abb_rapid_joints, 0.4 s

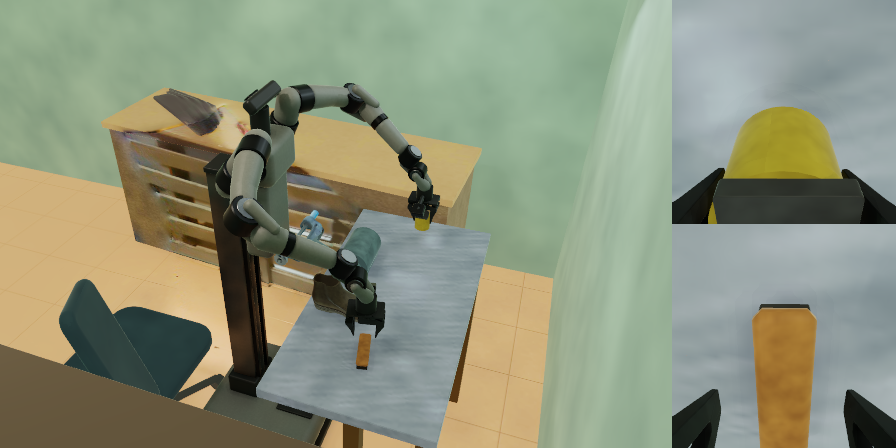R joints -55 64 -70 -98 -11 12 -61, 418 -300 63, -1 -1 -100, 98 21 -1, 59. L joints -68 54 -84 -83 5 17 -54, 446 305 70, 2 1 -100, -100 2 -2, 55. Camera 743 -1456 1250, -28 78 -56, 94 34 0
T_ROB_R: MoveAbsJ [-55.3,64.1,-70.5,-97.8,-11.1,12.2,-61.2], vmax, fine, tool0;
T_ROB_R: g_MoveTo 59.4;
T_ROB_L: MoveAbsJ [-68.1,54.4,-84.0,-83.4,5.2,17.3,-54.0], vmax, fine, tool0;
T_ROB_L: g_MoveTo 55.1;

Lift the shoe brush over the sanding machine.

T_ROB_L: MoveAbsJ [-69.1,55.1,-84.0,-84.0,6.0,17.6,-55.5], vmax, fine, tool0;
T_ROB_L: g_MoveTo 44.0;
